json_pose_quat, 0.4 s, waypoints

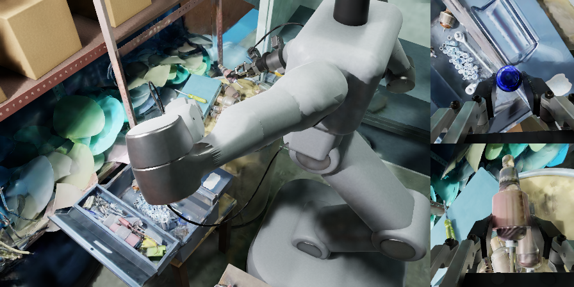R 386 -224 275, 76 4 -65, -40 -76 -51, 45. L 331 224 238, 15 -14 -98, -63 -78 1, 29. Camera -82 755 1109, 32 -58 -75, -87 -49 0
{"right": {"position": [0.386, -0.224, 0.275], "rotation": [0.160, -0.855, 0.307, -0.387], "gripper": 0.045}, "left": {"position": [0.331, 0.224, 0.238], "rotation": [0.041, 0.938, -0.329, 0.097], "gripper": 0.029}}

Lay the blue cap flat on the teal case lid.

{"right": {"position": [0.400, -0.164, 0.298], "rotation": [0.279, -0.827, 0.309, -0.377], "gripper": 0.000}, "left": {"position": [0.408, 0.092, 0.279], "rotation": [0.039, 0.937, -0.333, 0.098], "gripper": 0.000}}
